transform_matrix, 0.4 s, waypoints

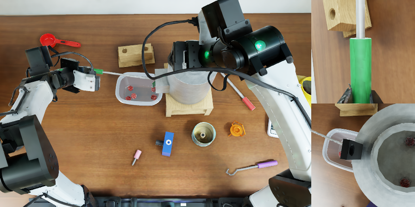R 360 -44 324, 39 37 -85, 19 -93 -32, 95. L 436 273 117, 58 -43 -69, -73 9 -68, 15. Camera 30 33 898, 35 1 -94, 1 -100 -1
right matrix: 0.902 0.193 0.387 0.360 0.041 -0.929 0.368 -0.044 0.430 -0.316 -0.846 0.324; gripper: 0.095
left matrix: -0.350 -0.732 0.584 0.436 -0.899 0.087 -0.429 0.273 0.264 -0.675 -0.689 0.117; gripper: 0.015

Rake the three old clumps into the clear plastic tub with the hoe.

left matrix: -0.330 -0.731 0.597 0.433 -0.905 0.065 -0.421 0.263 0.269 -0.679 -0.683 0.118; gripper: 0.000
